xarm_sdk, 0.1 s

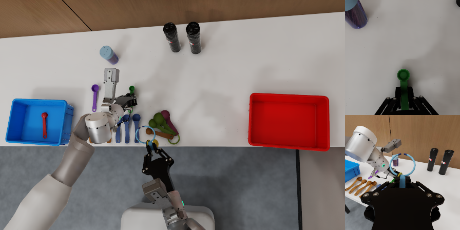R 473 -43 199, 89 39 -24, 40 -91 -1, 11. L 677 91 27, 58 -5 -81, -5 -100 3, 12. Camera 447 -216 861, 18 17 -97, 1 -99 -17
right.set_servo_cartesian([472.9, -43.0, 198.9, -178.7, -76.3, 22.6])
right.set_gripper_position(130)
left.set_servo_cartesian([677.4, 91.5, 26.7, 178.1, -35.8, -2.0])
left.set_gripper_position(140)

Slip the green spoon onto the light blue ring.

right.set_servo_cartesian([472.9, -43.0, 199.1, -179.2, -76.4, 23.1])
right.set_gripper_position(0)
left.set_servo_cartesian([665.2, 86.0, 50.5, 164.3, -31.8, 12.8])
left.set_gripper_position(0)
